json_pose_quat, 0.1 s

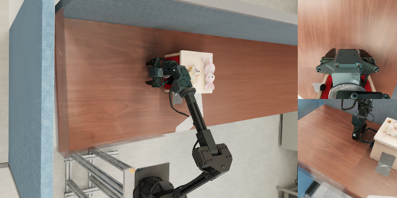R 406 -1 25, -1 0 -100, 100 3 -1, 52. Camera 356 493 762, -5 -55 -83, 1 -83 55
{"arm": {"position": [0.406, -0.001, 0.025], "rotation": [0.003, -0.695, -0.719, 0.002], "gripper": 0.052}}

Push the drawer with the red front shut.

{"arm": {"position": [0.407, -0.007, 0.029], "rotation": [-0.006, -0.699, -0.715, -0.005], "gripper": 0.053}}
